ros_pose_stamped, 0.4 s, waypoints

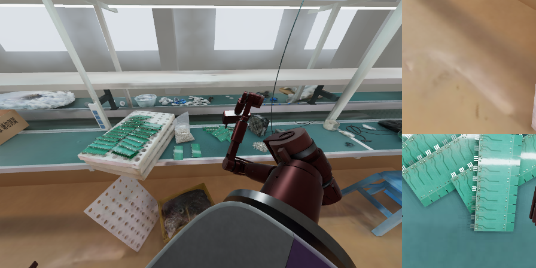R 412 -770 142, 30 -30 -90, -69 -73 1, 77. L 627 393 -115, 78 -1 -63, 0 -100 2, 92. Base. Head -46 34. Camera 33 -43 646, 55 -59 -58, -73 -68 0
right_pose: {position: {x: 0.4120, y: -0.7699, z: 0.1420}, orientation: {x: 0.907, y: -0.361, z: 0.202, w: 0.085}}
right_gripper: {position: 0.0772}
left_pose: {position: {x: 0.6271, y: 0.3932, z: -0.1151}, orientation: {x: 0.903, y: 0.005, z: 0.431, w: 0.009}}
left_gripper: {position: 0.0919}
base: {forward: 0.0000, left: 0.0000, turn_left: 0.000}
head: {pan: -0.797, tilt: 0.600}

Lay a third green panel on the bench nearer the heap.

right_pose: {position: {x: 0.3907, y: -0.8112, z: 0.1538}, orientation: {x: 0.897, y: -0.367, z: 0.230, w: 0.090}}
right_gripper: {position: 0.0777}
left_pose: {position: {x: 0.6276, y: 0.3932, z: -0.1148}, orientation: {x: 0.902, y: 0.005, z: 0.431, w: 0.009}}
head: {pan: -0.795, tilt: 0.600}
